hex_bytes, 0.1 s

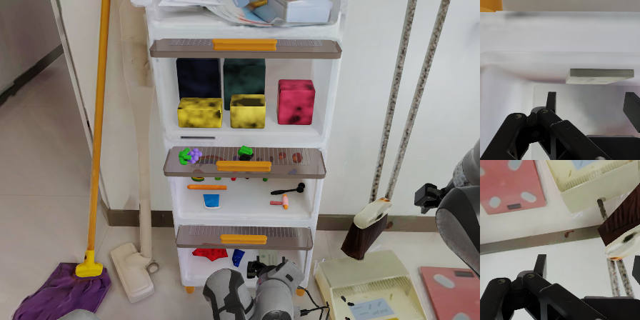R 426 540 595, 14 87 48, -96 0 27, 89. L 92 914 799, 5 42 90, -100 1 5, 73. Camera 947, 0 56 83, 100 0 0

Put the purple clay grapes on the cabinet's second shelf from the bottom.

8008008008008008000008247FE7508008008002D2
